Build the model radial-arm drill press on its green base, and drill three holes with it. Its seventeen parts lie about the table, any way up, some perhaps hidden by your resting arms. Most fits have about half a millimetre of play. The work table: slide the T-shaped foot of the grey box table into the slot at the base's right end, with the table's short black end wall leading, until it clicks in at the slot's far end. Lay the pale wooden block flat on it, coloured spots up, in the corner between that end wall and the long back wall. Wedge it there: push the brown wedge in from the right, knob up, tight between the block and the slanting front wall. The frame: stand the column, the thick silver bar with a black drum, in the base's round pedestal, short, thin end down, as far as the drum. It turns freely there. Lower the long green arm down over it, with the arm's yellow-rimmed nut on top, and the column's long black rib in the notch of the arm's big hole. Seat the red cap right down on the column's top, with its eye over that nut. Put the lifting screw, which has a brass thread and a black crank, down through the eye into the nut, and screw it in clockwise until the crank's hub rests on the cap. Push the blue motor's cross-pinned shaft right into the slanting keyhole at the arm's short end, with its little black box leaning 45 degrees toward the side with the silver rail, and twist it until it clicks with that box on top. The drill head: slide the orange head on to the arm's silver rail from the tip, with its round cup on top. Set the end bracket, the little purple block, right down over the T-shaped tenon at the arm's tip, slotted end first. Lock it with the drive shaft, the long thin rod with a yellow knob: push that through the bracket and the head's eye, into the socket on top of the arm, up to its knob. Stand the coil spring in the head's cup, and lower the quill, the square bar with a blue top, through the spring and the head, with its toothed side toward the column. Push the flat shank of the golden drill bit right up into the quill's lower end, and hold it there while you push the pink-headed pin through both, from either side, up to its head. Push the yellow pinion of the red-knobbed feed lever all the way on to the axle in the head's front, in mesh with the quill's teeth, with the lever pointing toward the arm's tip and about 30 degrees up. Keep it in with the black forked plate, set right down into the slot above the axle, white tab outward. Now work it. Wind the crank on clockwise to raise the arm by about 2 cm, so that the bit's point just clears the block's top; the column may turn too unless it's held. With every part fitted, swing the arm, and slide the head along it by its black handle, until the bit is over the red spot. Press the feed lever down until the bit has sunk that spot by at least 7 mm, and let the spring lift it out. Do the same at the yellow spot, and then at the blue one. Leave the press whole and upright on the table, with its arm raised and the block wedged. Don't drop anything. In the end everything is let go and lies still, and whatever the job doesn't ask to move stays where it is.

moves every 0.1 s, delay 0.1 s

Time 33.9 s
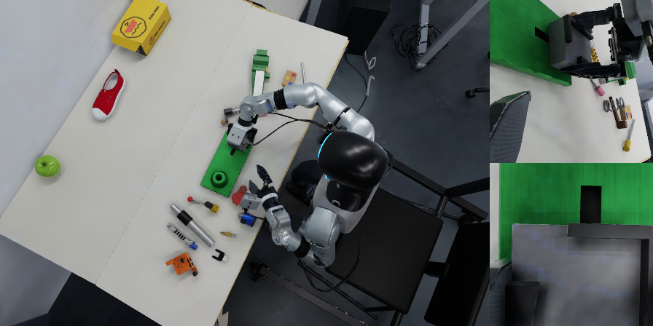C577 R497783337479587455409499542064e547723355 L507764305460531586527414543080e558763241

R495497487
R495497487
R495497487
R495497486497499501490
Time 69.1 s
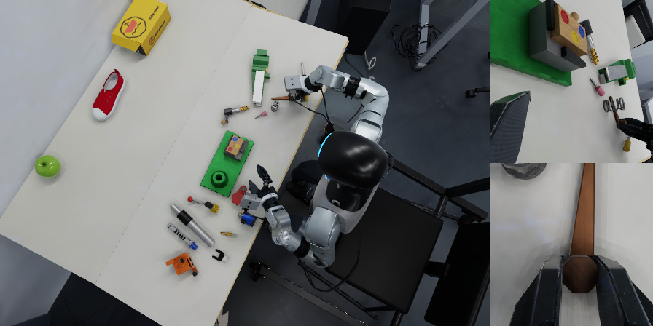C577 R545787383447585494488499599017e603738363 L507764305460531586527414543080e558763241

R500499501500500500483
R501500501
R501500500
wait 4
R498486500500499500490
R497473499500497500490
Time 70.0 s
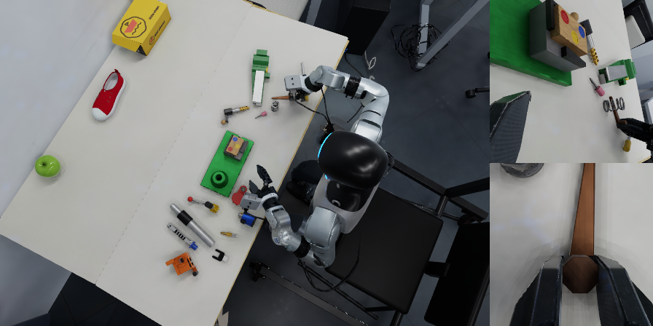C577 R546786384448585495488498599017e603736363 L507764305460531586527414543080e558763241

R490463495499489500490
R483460491499483501490
R480468488499479500490
R481478485498478499490
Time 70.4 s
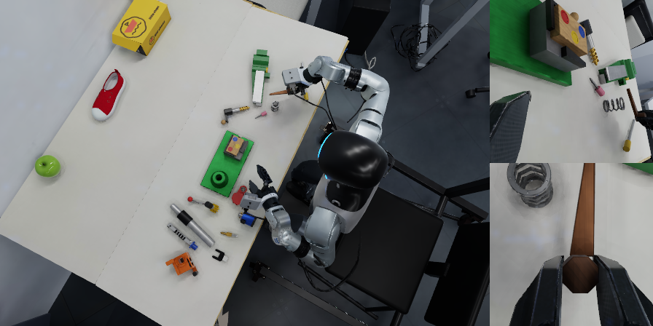C577 R541772383449585487472497596017e599730366 L507764305460531586527414543080e558763241

R481487483498477498490
R481492482499477497490
R480498480500477497490
R479502477500477497490
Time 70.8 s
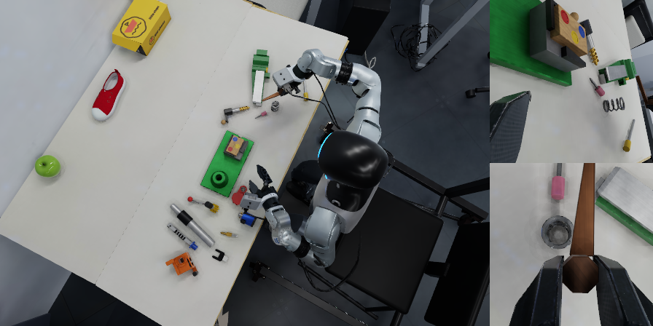C577 R532766377454585473446498584017e591728369 L507764305460531586527414543080e558763241

R478506476500477497490
R476508475500477498490
R476511473500477498490
R477512474501479498490
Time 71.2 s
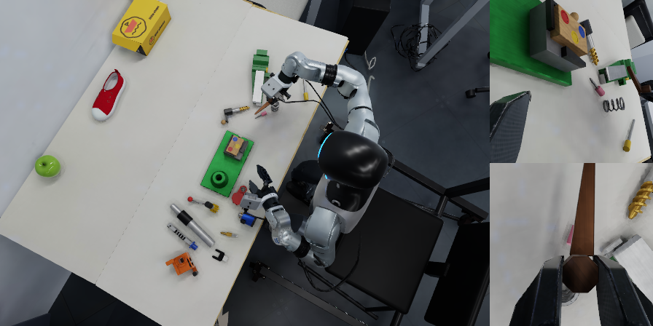C577 R523768369464585461425499566017e581730369 L507764305460531586527414543080e558763241

R483510481501484498490e476498498
R487511485501488498490e482497498
R490511486500491499490
R489510484499492500490
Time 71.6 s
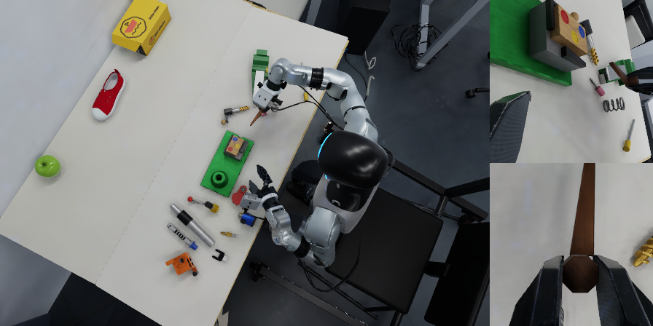C577 R518772363473586457415500553017e573731368 L507764305460531586527414543080e558763241

R489506487500493501490
R489504490500494501490
R491503493500495501490
R492502493500496501490e491495499
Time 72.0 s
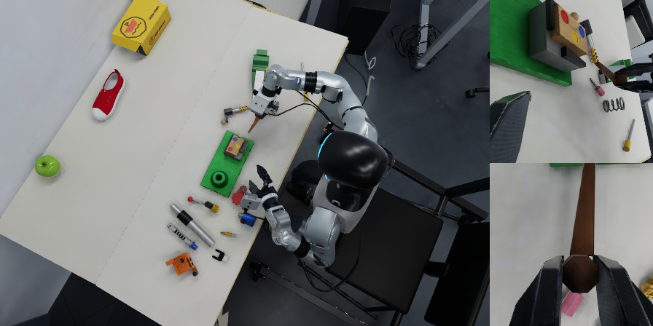C577 R515774360476586455412500548017e570732367 L507764305460531586527414543080e558763241

R492501493500496501490e492494499
R492502491499496501490
R493502492499496501490
R494499494
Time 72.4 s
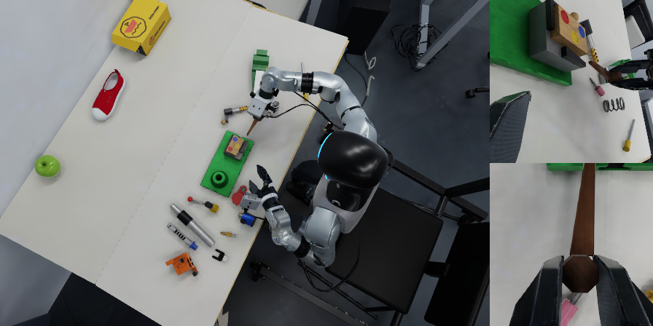C577 R514776358478586455411500545017e568731367 L507764305460531586527414543080e558763241

R495497496
R496497497
R496497496
R496497496
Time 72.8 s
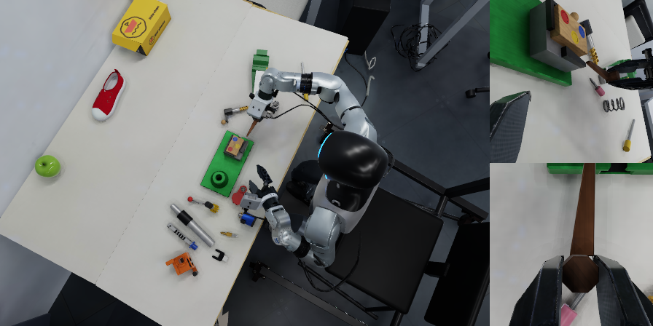C577 R513776358478586455410500544017e567732367 L507764305460531586527414543080e558763241

R497497497
R498498498
R498499498
hold
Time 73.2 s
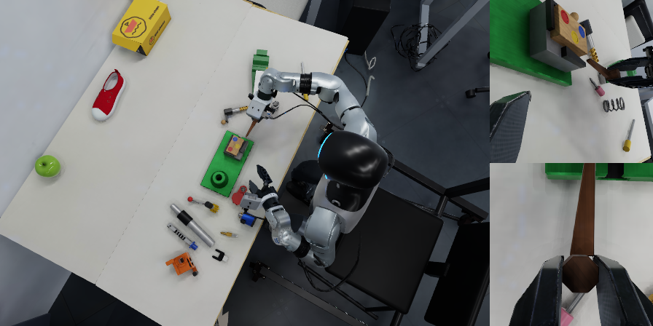C577 R512775357477586454410499543017e567731366 L507764305460531586527414543080e558763241

hold
hold
hold
R501500498500501499490
R501499495500501498490
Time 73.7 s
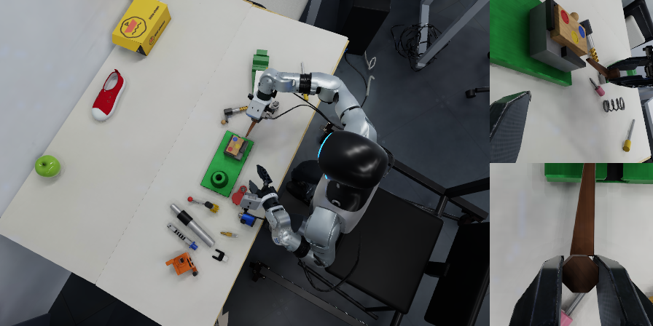C577 R512775357477586454410499543017e566731366 L507764305460531586527414543080e558763241

R500499493
R499500493
R497501492
R497501492
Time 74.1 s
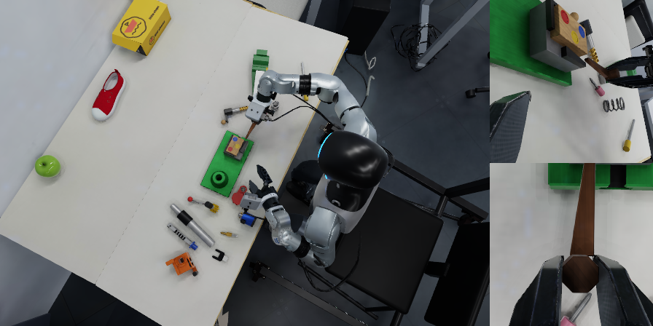C577 R512775355478586454410501544017e566731366 L507764305460531586527414543080e558763241

R496501493
R496502494
R495502493
R495503494e495496499
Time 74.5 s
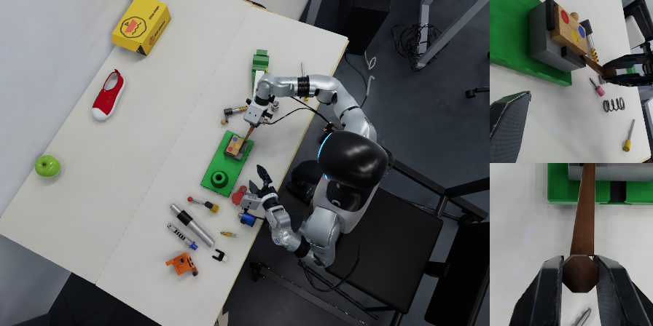C577 R510776352478586454410500543017e564731365 L507764305460531586527414543080e558763241

R496502496e496495500
R498503495
R498503495
R496502494
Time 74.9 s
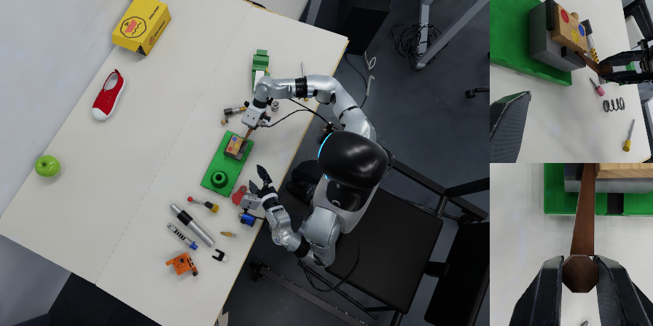C577 R509776350478586454410501544017e563731365 L507764305460531586527414543080e558763241

R496502493
R496502493
R497502496
R497502495
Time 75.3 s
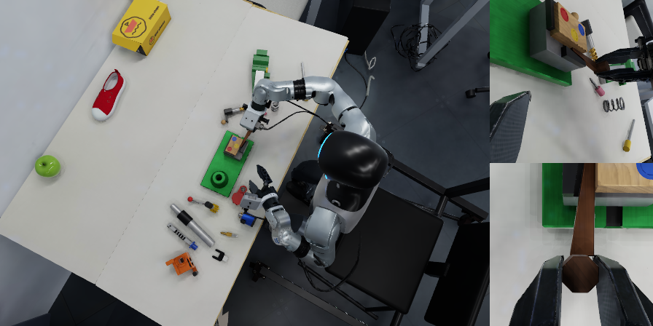C577 R508776348479586454410501543018e562731364 L507764305460531586527414543080e558763241

R497502495
R496502494
R496502493
R497502494
